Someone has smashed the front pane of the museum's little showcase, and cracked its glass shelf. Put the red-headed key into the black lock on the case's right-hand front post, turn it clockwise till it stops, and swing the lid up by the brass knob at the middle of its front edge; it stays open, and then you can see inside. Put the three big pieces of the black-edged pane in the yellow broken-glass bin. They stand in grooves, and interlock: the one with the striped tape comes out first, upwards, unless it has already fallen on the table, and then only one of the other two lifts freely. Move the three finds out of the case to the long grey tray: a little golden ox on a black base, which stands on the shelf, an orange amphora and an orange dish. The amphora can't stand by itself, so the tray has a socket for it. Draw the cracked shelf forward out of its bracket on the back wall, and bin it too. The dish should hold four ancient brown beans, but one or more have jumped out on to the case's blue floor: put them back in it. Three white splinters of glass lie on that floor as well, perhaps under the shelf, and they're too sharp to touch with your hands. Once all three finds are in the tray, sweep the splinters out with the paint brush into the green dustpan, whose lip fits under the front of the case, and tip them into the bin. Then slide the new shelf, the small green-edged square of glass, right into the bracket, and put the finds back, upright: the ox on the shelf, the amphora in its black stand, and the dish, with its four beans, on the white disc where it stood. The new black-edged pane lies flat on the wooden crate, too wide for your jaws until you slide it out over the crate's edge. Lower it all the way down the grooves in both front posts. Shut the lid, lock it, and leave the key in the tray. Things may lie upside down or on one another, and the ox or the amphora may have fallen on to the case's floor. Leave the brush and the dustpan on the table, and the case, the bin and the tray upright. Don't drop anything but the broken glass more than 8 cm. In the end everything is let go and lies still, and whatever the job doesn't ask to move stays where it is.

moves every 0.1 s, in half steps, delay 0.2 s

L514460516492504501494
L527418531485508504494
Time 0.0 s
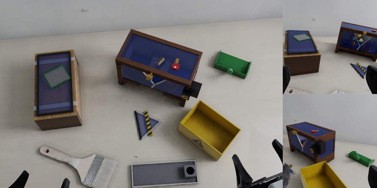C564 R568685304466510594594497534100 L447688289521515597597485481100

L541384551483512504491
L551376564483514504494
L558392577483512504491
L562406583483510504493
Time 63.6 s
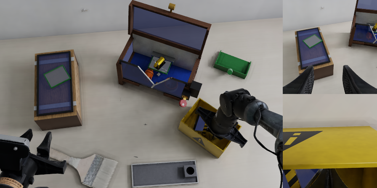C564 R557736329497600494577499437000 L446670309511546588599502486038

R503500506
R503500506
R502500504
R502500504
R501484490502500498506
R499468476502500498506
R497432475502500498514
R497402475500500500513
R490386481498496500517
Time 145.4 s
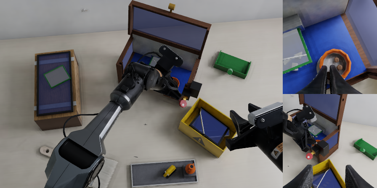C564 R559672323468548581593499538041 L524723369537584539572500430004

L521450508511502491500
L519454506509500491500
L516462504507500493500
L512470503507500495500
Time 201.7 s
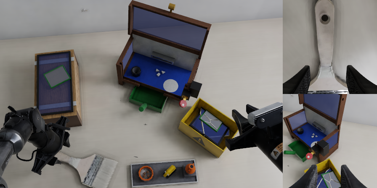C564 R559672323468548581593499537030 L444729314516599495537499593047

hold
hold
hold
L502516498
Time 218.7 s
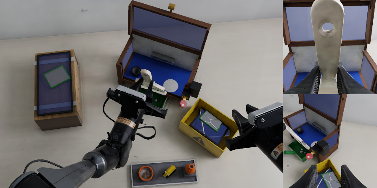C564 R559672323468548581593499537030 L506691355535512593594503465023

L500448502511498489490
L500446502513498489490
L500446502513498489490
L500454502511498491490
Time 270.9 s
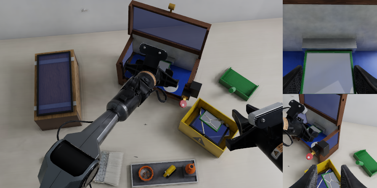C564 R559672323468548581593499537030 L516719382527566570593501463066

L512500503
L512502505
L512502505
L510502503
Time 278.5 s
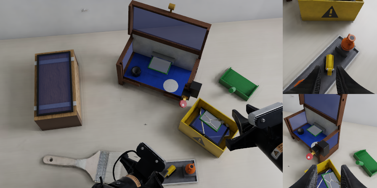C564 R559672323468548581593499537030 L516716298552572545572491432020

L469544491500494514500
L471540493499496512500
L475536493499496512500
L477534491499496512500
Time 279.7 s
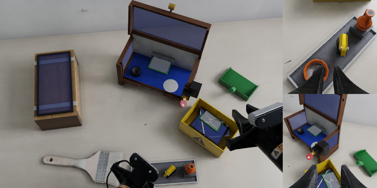C564 R559672323468548581593499537030 L509723296543575550576500435014

L488520495497498506500
L490516495
L494510497
L498504500
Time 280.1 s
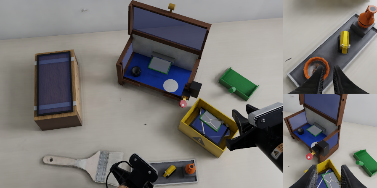C564 R559672323468548581593499537030 L508725296542576549576500435014

hold
hold
hold
hold
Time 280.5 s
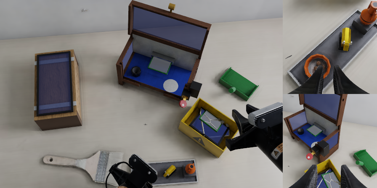C564 R559672323468548581593499537030 L508726295541577549576501435014

L505514507
L509526511
L511530513
L513522513
L513512511
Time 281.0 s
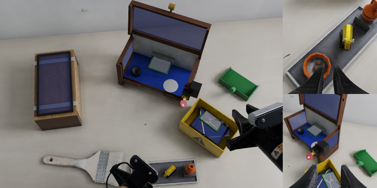C564 R559672323468548581593499537030 L508729296540578548576502435014

L513506513
L513506513503498494500
L512506515503498494500
L512506515
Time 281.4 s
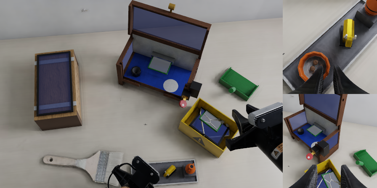C564 R559672323468548581593499537030 L509733296540578548576502435014

L512506515
L511504511
L509500509
L505500507
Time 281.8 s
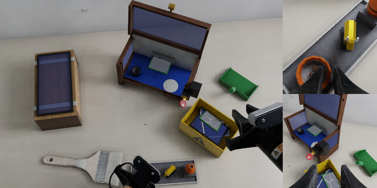C564 R559672323468548581593499537030 L510735297540577549576502435014

L504498504
L504498504
L504498504
L504498504
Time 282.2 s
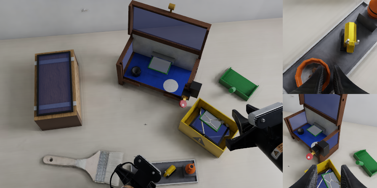C564 R559672323468548581593499537030 L510735298541577549576501435014

hold
hold
L500500500500500500487
L500500500500500500487
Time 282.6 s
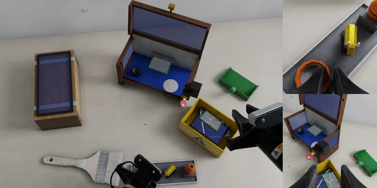C564 R559672323468548581593499537030 L511735298541577549576501435014

L500500498500500500495
L500500498500500500495
L500500498500500500495
L500500498
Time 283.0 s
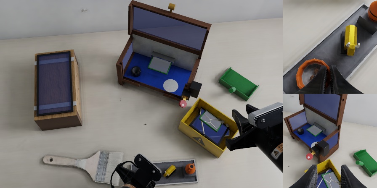C564 R559672323468548581593499537030 L511735298541577549576501435007

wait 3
L498472500
L498444500
L496424520502510502495
L495416544502518500495
L495432566502526500495
L498446576502528500495
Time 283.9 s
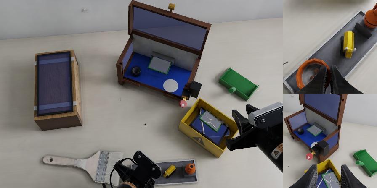C564 R559672323468548581593499537030 L510728300541578548575501434006

L502456579502530500495
L504470557504526500495
L510482557502522500495
L515486566500520500495
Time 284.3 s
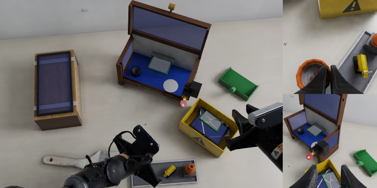C564 R559672323468548581593499537030 L509719312548577542565501424006

L522484577500522500495
L515486562502518500495
L518490560502518502495
L523494565502518502495
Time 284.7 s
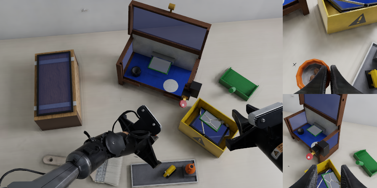C564 R559672323468548581593499537030 L512717323552577537558500418006

L528494577502520500495
L520496560500514500495
L522496561500514500495
L525496565502514502495
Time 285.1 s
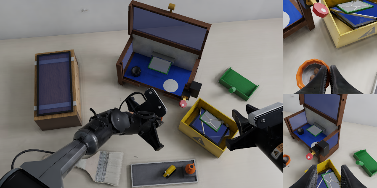C564 R559672323468548581593499537030 L516717334555577532550501413006

L530496576502516500495
L520496556500510500495
L520496556500510500495
L522498555498510500495
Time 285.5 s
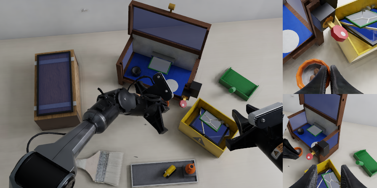C564 R559672323468548581593499537030 L521717345558577528542502409006

L522496557500510500495
L515496546500508500495
L512496537500506502495
L511496531
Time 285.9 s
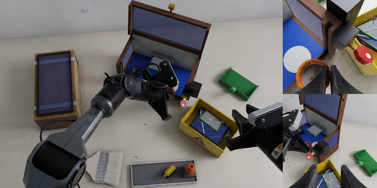C564 R559672323468548581593499537030 L525718354560576525537501407006

L509494527500504500495
L506494523
L504494521
L502494518500502500495
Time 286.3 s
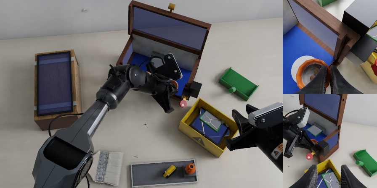C564 R559672323468548581593499537030 L528719359560577523534502406006

L502492518
L502492518500502500495
L500492516
L499492510
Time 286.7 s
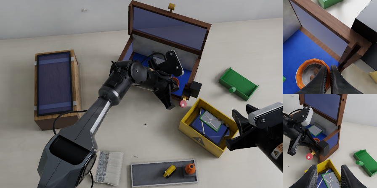C564 R559672323468548581593499537030 L529719362560577522532501405006

L495492506
L496492504
L496492504
L496492504
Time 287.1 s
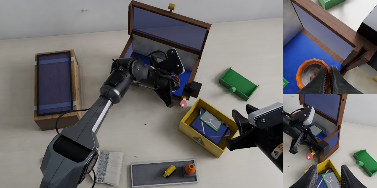C564 R559672323468548581593499537030 L529719363560577521532501405006

L498492504
L498492504
L500494502
hold
hold
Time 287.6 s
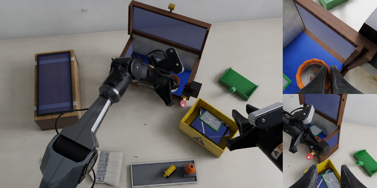C564 R559672323468548581593499537030 L529719364560577521532501405006

hold
L500510500
L498518502
L498524502
L498526504
L500524504
L502524502
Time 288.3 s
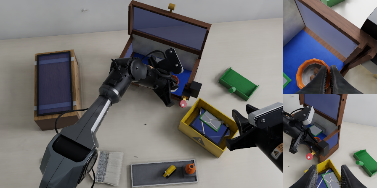C564 R559672323468548581593499537030 L528720364560577521532501405006

L502526500
L502526500
L502522500
L502516500
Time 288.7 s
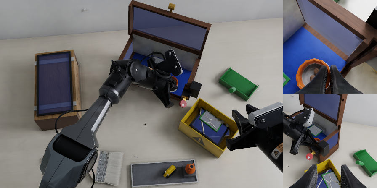C564 R559672323468548581593499537030 L528722364560577522532502405006

L502512500
L502510500
L502510500
L502508500
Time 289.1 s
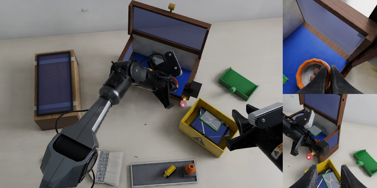C564 R559672323468548581593499537030 L528724364560577522532502405006

L502506500
hold
hold
hold
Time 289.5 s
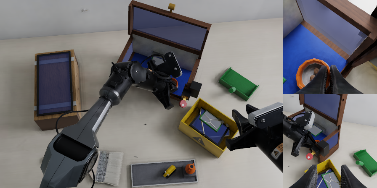C564 R559672323468548581593499537030 L528725364560577522532501405006

L500502500500502500514
L500502500500500500508
hold
hold
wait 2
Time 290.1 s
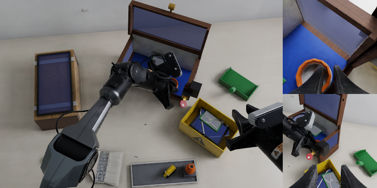C564 R559672323468548581593499537030 L528725364561577522532501405014

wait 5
R487526489493492493500 L490474495
R474552477485484488500 L479450490
R473564473483480486500 L477440489
R475572471482480484500 L464430480504494498500
R473574469480480484500 L453432469504486496500
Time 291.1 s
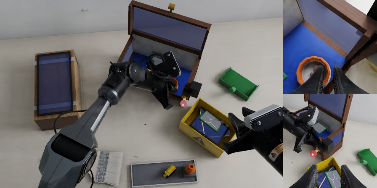C564 R556674321465551579591498542030 L527722363560577521532501405014

R469578469478478484500 L446434464507482495500
R480558478483486488500 L466448480509486495500
R482558478483486488506 L464448480509484495500
R478562476483484488506 L459446473509482493500
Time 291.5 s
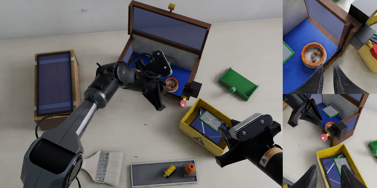C564 R552684316460560570585495552030 L519713358559576526539501408014

R473572471480480484500 L448440464509480493500
R480560476483484486500 L460446476509484493500
R480556476483486488500 L458446475509482493500
R479562474483484488500 L453446471509480493500
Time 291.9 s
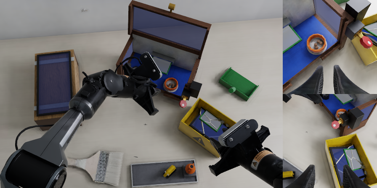C564 R548692313458567561580494560036 L512706353558574535548503413014

R475570469479482486500 L444444464509478493500
R480558476485486488500 L457452473509482495500
R480552478487486489500 L457452473509480493500
R478556478487484489500 L451452469507478493500
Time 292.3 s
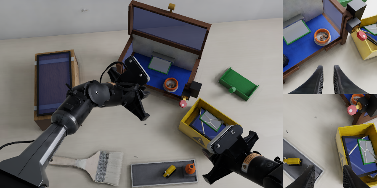C564 R544700309458575551574495568036 L504698348555571543557506418014

R475562475483482486505 L442448462507474491500
R482550480487486491500 L455456473507480493500
R484546480489488491500 L451458471509480495500
R484546480489488491500 L445458466509478495500
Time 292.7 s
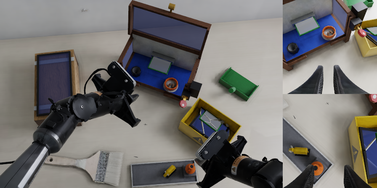C564 R541708305459581541567496574039 L497691342552568552566506425014

R480550480487486491500 L436456459509474495500
R486540484491488493500 L449462470507480495500
R493526489494494495500 L449466470509480495500
R499514494 L442466464509478495500
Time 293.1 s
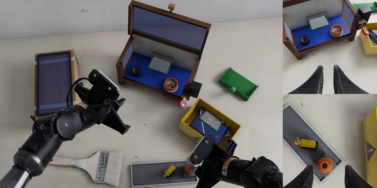C564 R538715302460586533561498579040 L488685336547564560575507434014

R502512496 L434464457509474493500
R504512498 L447468468509478495500
R504512498 L445470468509478495500
R504510498 L440472463509476495500
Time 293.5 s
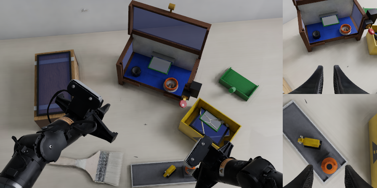C564 R537716301460586531559499581040 L479680330541561568583506444014

R504508498 L430470456511472495500
R502504500 L445474466509478495500
L445476466509478495500
L440478461509476495500
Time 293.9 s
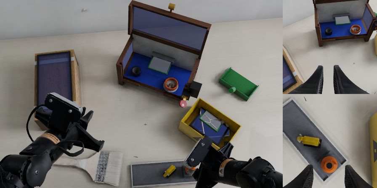C564 R537717301461587530559499580040 L469677324533557575590506456014

L432478457509474495500
L444482464508478497500
L451488467506482497500
L457490471504484496500
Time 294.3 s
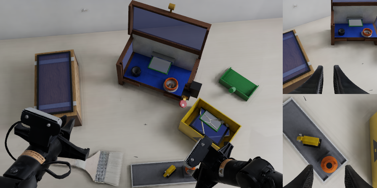C564 R537717301461587530560499580040 L460673317525552582595505468014

L461492474504486498500
L466492476502488498500
L472494481502490498500
L476496483502490498500
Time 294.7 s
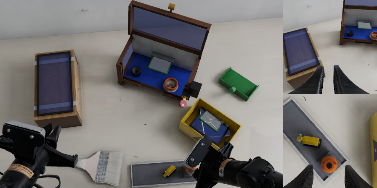C564 R537717301461587530560499580040 L453671313518549585597503477014

L481496486502492498500
L481496488502492500500
L483496488502494500500
L481496488502494500500
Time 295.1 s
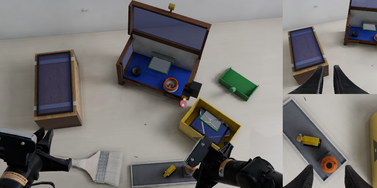C564 R537717301461587530560499580040 L449671311515548587598502482014

L485496490
L492496495
L498498498
hold
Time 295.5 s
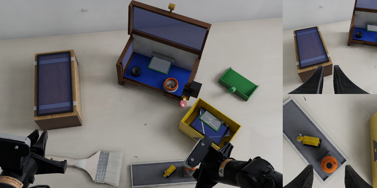C564 R537717301461587530560499580040 L447670309512547587599502485014

hold
hold
hold
R498516502
R495528506
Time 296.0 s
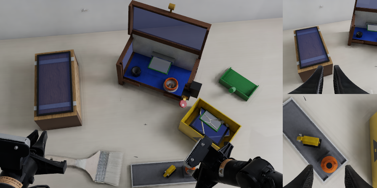C564 R537717301461587530560499580040 L447670309512547587599502485014

R493534505
R491528505
R493518505
R494514503
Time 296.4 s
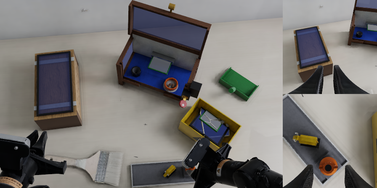C564 R537722302462587530560499580040 L447670309512547587599502485014

R496514504
R496516504
R496518504
R496518504
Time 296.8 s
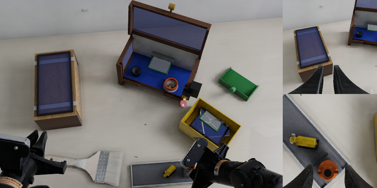C564 R536724302461587530560499580040 L447670309512547587599502485014

R498512502
R498504502
hold
hold
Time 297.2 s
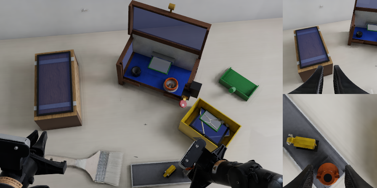C564 R535727303461587530560499580040 L447670309512547587599502485014

hold
R500500500502498500495
R500500500502498500495
R500500500500500500492
R500500498500500500492
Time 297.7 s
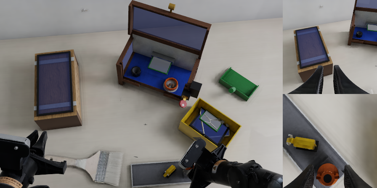C564 R535727303461587530559499580037 L447670309512547587599502485014

R500500498500500500492
R500500498500500500492
R500500500500500500492
R500500500500500500492
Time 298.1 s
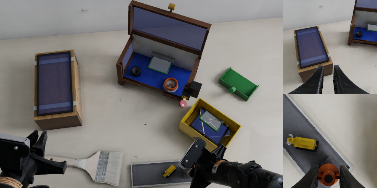C564 R535727303461587530559499580027 L447670309512547587599502485014

R500500500500500500495
R500500500500500500495
R500500500500500500506
hold
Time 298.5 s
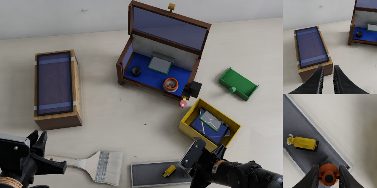C564 R535727303461587530559499580026 L447670309512547587599502485014

hold
hold
R500470500
R500442500
R481422526498502502500
